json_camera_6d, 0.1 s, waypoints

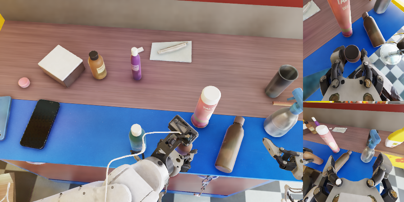R 339 80 634, -19 -73 66, 98 -17 10, 120. L 95 125 710, 57 -26 78, 71 63 -31, 43. Camera 781, 0 -45 -90
{"right": {"position": [0.339, 0.080, 0.634], "rotation": [-0.040, -0.661, -0.749, 0.981, -0.168, 0.095], "gripper": 0.120}, "left": {"position": [0.095, 0.125, 0.710], "rotation": [0.406, -0.734, -0.545, 0.714, 0.627, -0.313], "gripper": 0.043}}

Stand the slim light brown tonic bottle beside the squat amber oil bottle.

{"right": {"position": [0.339, 0.080, 0.634], "rotation": [-0.040, -0.661, -0.749, 0.981, -0.168, 0.095], "gripper": 0.120}, "left": {"position": [0.091, 0.104, 0.688], "rotation": [0.400, -0.736, -0.545, 0.717, 0.622, -0.313], "gripper": 0.000}}
